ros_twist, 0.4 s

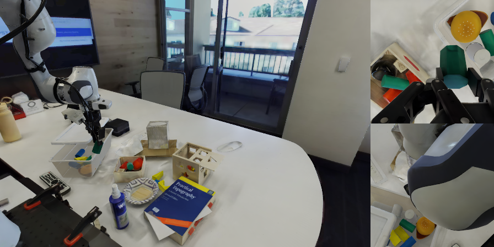R 482 227 176, -1 0 -100, 15 99 0, 38. Camera -8 -539 658, 78 45 -43, 50 -86 0

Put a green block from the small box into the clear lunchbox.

twist: {linear: {x: -0.051, y: 0.104, z: -0.002}, angular: {x: 0.00, y: -0.01, z: -0.06}}
gripper: {position: 0.000}
